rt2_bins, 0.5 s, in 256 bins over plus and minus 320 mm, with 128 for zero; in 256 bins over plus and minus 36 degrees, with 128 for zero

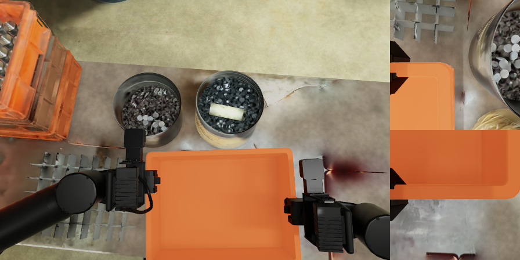R 297 -244 190, 20 -4 -98, 4 -100 5, 11. L 354 156 177, 18 -4 -98, 3 -100 5, 11. Camera 279 23 960, 27 1 -96, 3 -100 0

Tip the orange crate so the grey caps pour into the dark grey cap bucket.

0 125 130 100 133 146 117 255 133 129 101 133 146 118 255
